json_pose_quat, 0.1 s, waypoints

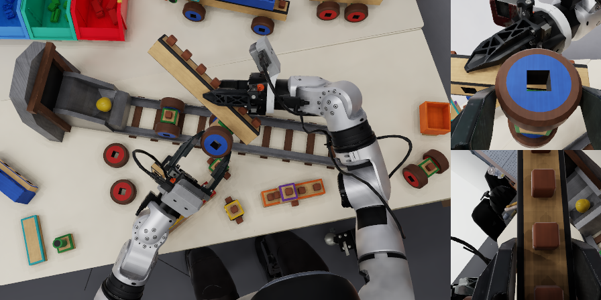R 382 42 215, 25 96 -11, 63 -25 -74, 31. L 293 55 206, 67 -72 15, -66 -68 -33, 51. Camera 138 62 822, 23 -4 -97, -17 -98 0
{"right": {"position": [0.382, 0.042, 0.215], "rotation": [0.588, -0.723, -0.177, -0.317], "gripper": 0.031}, "left": {"position": [0.293, 0.055, 0.206], "rotation": [0.181, 0.544, -0.358, 0.737], "gripper": 0.051}}

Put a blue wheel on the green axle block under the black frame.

{"right": {"rotation": [0.588, -0.723, -0.178, -0.317], "gripper": 0.000}, "left": {"position": [0.297, 0.053, 0.201], "rotation": [0.179, 0.546, -0.359, 0.735], "gripper": 0.009}}
